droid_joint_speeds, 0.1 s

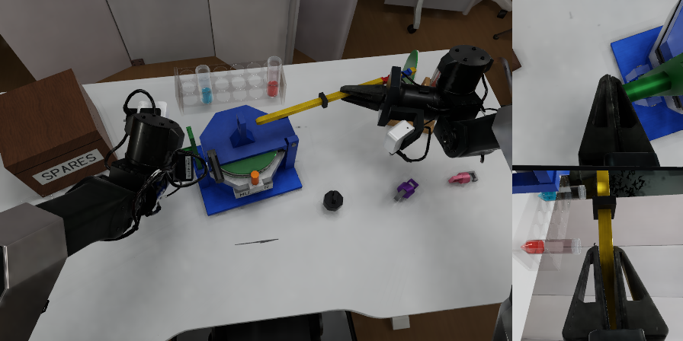R joints 0 133 -66 -51 70 -100, 473 -185 180, 35 93 -8, 7 6 100, 10. L joints -30 115 -65 -2 15 -16, 419 141 132, 70 -10 -71, -14 -99 0, 0. Camera 72 32 721, 45 -6 -89, -13 -99 0

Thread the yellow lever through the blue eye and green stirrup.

[0.02, 0.00, 0.00, 0.00, -0.03, 0.02, 1.00, 0.00, -0.01, 0.04, -0.04, 0.00, 0.00, 1.00]
